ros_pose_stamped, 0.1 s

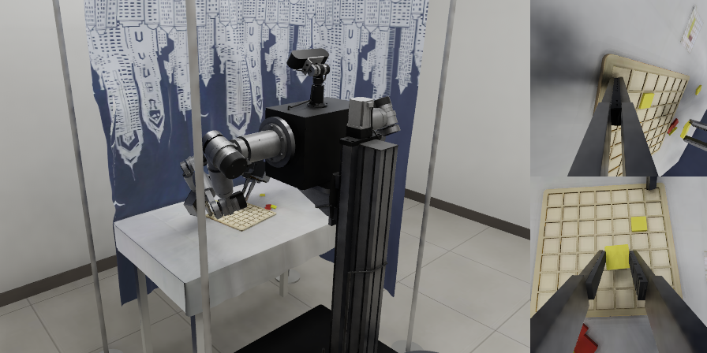R 480 -65 66, -9 57 -81, 99 11 -3, 24. L 517 90 21, 23 -49 -84, 34 -77 54, 0. Camera -1030 1086 856, 72 -61 -34, -64 -76 0
right_pose: {position: {x: 0.4805, y: -0.0649, z: 0.0661}, orientation: {x: -0.638, y: -0.708, z: -0.192, w: 0.237}}
right_gripper: {position: 0.0241}
left_pose: {position: {x: 0.5171, y: 0.0901, z: 0.0212}, orientation: {x: 0.938, y: 0.202, z: 0.064, w: 0.276}}
left_gripper: {position: 0.0000}

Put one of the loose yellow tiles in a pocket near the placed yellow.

right_pose: {position: {x: 0.4556, y: -0.0184, z: 0.0647}, orientation: {x: -0.621, y: -0.712, z: -0.199, w: 0.261}}
right_gripper: {position: 0.0122}
left_pose: {position: {x: 0.5163, y: 0.0910, z: 0.0192}, orientation: {x: 0.938, y: 0.204, z: 0.059, w: 0.274}}
